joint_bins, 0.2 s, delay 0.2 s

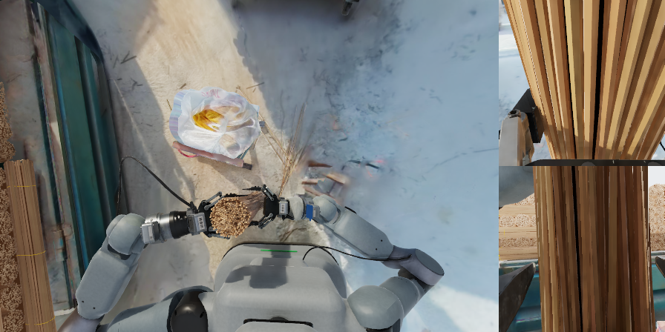R joints -54 48 -23 115 42 23 -33, 261 120 541, 8 94 35, 100 -8 0, 101. L joints 142 -16 -126 -137 -92 18 49, 263 75 738, 19 -97 -16, -98 -19 -1, 72. Camera 324 -3 1412, 7 11 -99, 0 -99 -11

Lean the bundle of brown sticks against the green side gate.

122 115 132 126 136 140 119 255 129 126 129 130 130 127 132 80
